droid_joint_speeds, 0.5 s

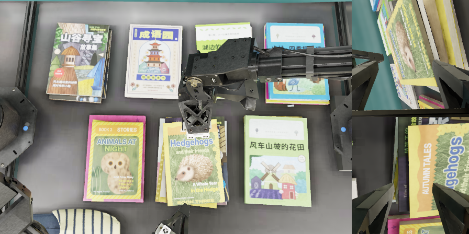R joints -7 22 1 -172 -69 -14, 18 -27 92, -13 -3 -99, -99 -7 13, 40. L joints -45 46 -14 65 88 -31, -201 0 91, 78 -50 -38, -29 24 -92, 57. Camera -169 0 809, 25 2 -97, 2 -100 -2

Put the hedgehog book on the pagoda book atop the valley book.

[0.00, 0.04, -0.01, 0.00, 0.03, -0.03, 0.34, 0.03, 0.17, -0.14, 0.04, -0.04, -0.02, 0.08]
